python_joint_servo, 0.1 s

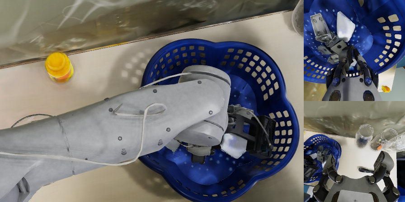R joints -78 -51 112 -126 -39 -5 78, 457 -350 226, 79 20 -58, 26 -97 2, 121. L joints 4 -87 5 -79 17 -32 -72, 346 -84 39, -6 -12 -99, -94 33 1, 1. Camera 185 35 918, 29 -4 -96, -13 -99 0
right.servo_j([-1.362, -0.893, 1.949, -2.191, -0.677, -0.082, 1.364])
right.gripper.move(0.121)
left.servo_j([0.072, -1.520, 0.084, -1.387, 0.298, -0.558, -1.250])
left.gripper.move(0.001)

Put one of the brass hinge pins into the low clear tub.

left.servo_j([-0.010, -1.465, 0.030, -1.472, 0.206, -0.547, -1.322])
left.gripper.move(0.000)
